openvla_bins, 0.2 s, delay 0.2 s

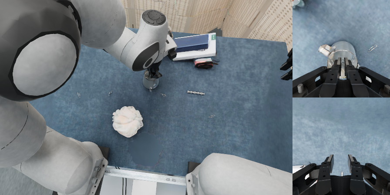R 464 -86 619, -1 37 93, -18 91 -36, 30. L 23 -105 828, 0 37 93, 48 81 -32, 7. Camera 815, 0 -36 -93

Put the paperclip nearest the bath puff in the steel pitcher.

128 128 128 128 128 128 90 128 128 129 128 128 128 0
